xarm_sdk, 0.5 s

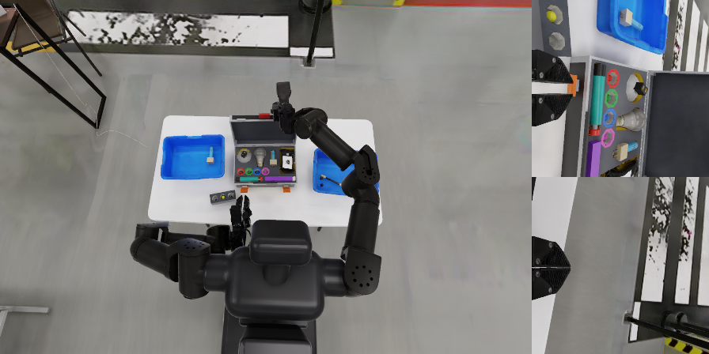R 709 5 300, 71 15 -69, 20 -98 0, 0. L 318 143 115, 84 2 -54, 7 -100 7, 11. Camera 26 19 1330, 31 2 -95, 5 -100 0
right.set_servo_cartesian([709.2, 5.0, 300.4, -179.8, -46.5, 11.6])
right.set_gripper_position(0)
left.set_servo_cartesian([317.7, 142.8, 115.2, 172.6, -57.2, 10.1])
left.set_gripper_position(93)

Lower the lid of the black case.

right.set_servo_cartesian([708.9, 5.4, 300.0, -179.8, -46.5, 11.6])
left.set_servo_cartesian([320.3, 144.5, 82.1, 177.2, -55.5, 6.2])
left.set_gripper_position(0)
